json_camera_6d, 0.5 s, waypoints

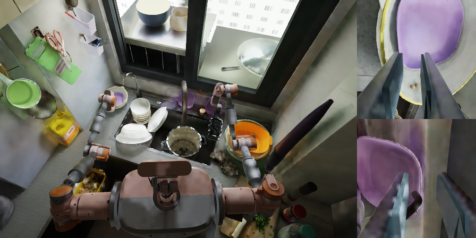R 256 -155 1497, 1 5 100, 27 -96 5, 23. L -478 -119 1533, -5 1 100, -5 -100 1, 14. Camera 1507, 2 -56 -83
{"right": {"position": [0.256, -0.155, 1.497], "rotation": [-0.964, -0.266, 0.027, 0.267, -0.963, 0.045], "gripper": 0.023}, "left": {"position": [-0.478, -0.119, 1.533], "rotation": [-0.998, 0.049, -0.049, -0.050, -0.999, 0.012], "gripper": 0.014}}

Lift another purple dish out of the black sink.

{"right": {"position": [0.258, -0.150, 1.540], "rotation": [-0.973, -0.210, 0.092, 0.216, -0.975, 0.057], "gripper": 0.022}, "left": {"position": [-0.475, -0.122, 1.467], "rotation": [-0.996, 0.068, -0.063, -0.069, -0.998, 0.012], "gripper": 0.012}}
